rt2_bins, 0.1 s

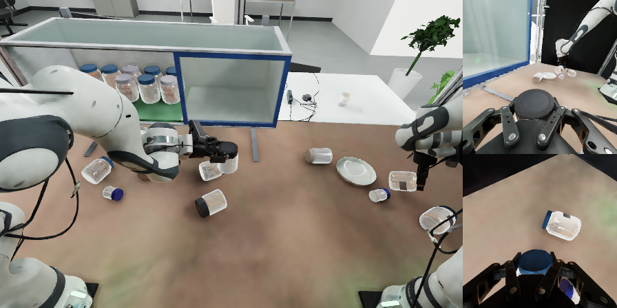R 441 -793 96, -32 -27 -91, -78 62 9, 70. L 490 30 214, 30 -91 -29, -93 -34 12, 80. Camera -144 34 822, 71 -1 -71, 2 -100 3

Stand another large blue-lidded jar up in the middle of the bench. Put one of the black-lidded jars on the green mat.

0 134 137 138 118 133 134 93 130 143 137 129 131 133 76
